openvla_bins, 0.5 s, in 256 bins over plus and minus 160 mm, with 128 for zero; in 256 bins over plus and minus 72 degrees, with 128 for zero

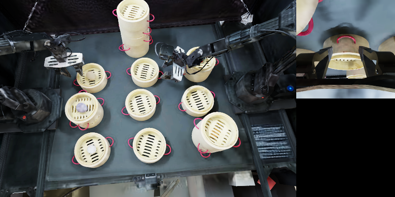R 68 -123 823, -60 19 78, -17 92 -36, 48. L -322 -106 800, 10 38 92, -99 12 6, 43. Camera 778, -2 -37 -93

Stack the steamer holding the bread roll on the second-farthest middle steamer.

118 133 147 128 131 127 254 129 136 150 128 128 128 133
